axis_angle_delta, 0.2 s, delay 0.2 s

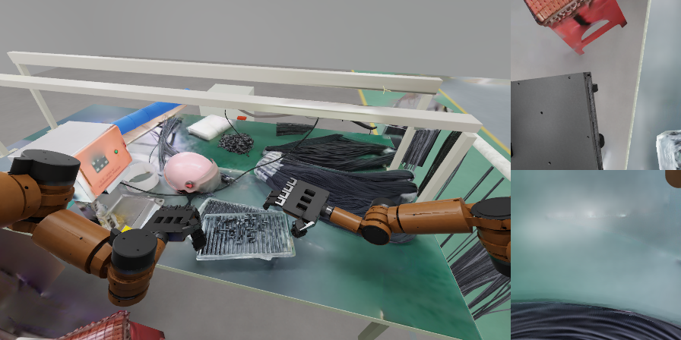R 636 -122 103, 15 3 -99, -93 -34 -15, 111, tips -83 -55 161, -147 -175 146, -124 -197 143, -38 -91 42, -19 -109 35. L 543 209 102, -17 -25 -95, 78 55 -28, 71, tips -94 70 153, -116 142 157, -94 163 152, -37 90 43, -19 109 35. Base. Head 0 39. Camera 95 -1 787, 78 0 -63, 0 -100 0

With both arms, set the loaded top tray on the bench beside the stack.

right position: 0.0 0.0 0.0; rotation: 0.94 0.28 0.21 0.1; gripper: 11.0; thumb: 0.0 0.0 0.0; index: 0.0 0.0 0.0; middle: 0.0 0.0 0.0; ring: 0.0 0.0 0.0; little: 0.0 0.0 -0.1
left position: 0.0 0.0 0.0; rotation: -0.90 0.07 -0.43 0.1; gripper: 7.0; thumb: 0.0 0.0 0.0; index: -0.1 0.0 -0.1; middle: 0.0 -0.1 0.0; ring: 0.0 0.0 0.0; little: 0.0 0.0 -0.1
base: -0.8 -1.8 -0.5
